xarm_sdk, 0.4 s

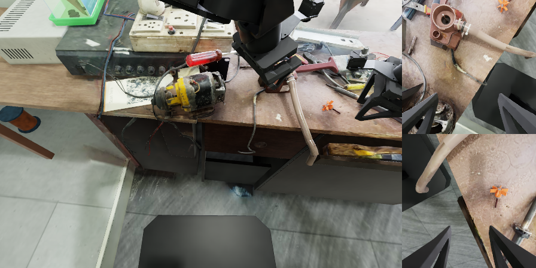R 466 -332 93, 6 9 -99, 89 -45 1, 49. L 524 -108 140, 17 -34 -93, -90 -44 0, 79. Base. Camera 217 26 410, 49 1 -87, 1 -100 0
right.set_servo_cartesian([465.7, -332.1, 92.7, 179.4, -5.9, 63.4])
right.set_gripper_position(419)
left.set_servo_cartesian([523.8, -107.8, 140.2, -180.0, -22.3, -63.9])
left.set_gripper_position(672)
base.move(0.0, 0.0, 0.0)

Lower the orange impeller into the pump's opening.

right.set_servo_cartesian([465.9, -332.1, 92.7, 179.4, -5.9, 63.4])
right.set_gripper_position(423)
left.set_servo_cartesian([523.5, -107.9, 140.3, -180.0, -22.2, -63.9])
left.set_gripper_position(678)
base.move(19.8, -2.2, 0.3)
